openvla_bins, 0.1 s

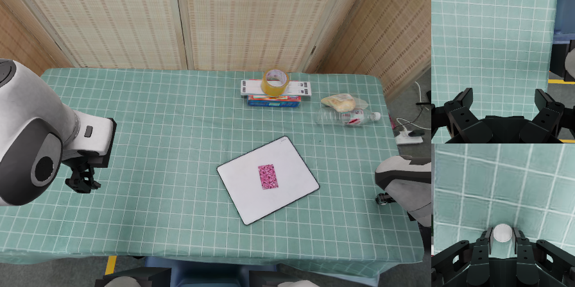R 567 188 835, 0 39 92, -99 12 -5, 26. L -272 54 590, -1 41 91, -3 91 -41, 85. Camera 863, 0 -39 -92

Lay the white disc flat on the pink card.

126 125 122 128 128 128 36 128 128 128 128 128 128 255
